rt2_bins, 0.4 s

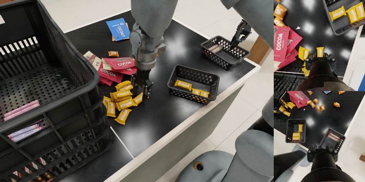R 344 -204 137, 17 11 -98, 50 -87 -1, 43. L 432 237 12, -1 11 -99, -99 -11 0, 46. Camera 51 535 626, 52 -39 -76, -60 -80 0

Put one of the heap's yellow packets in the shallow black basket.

0 128 128 128 128 128 128 145 128 127 130 128 128 128 147
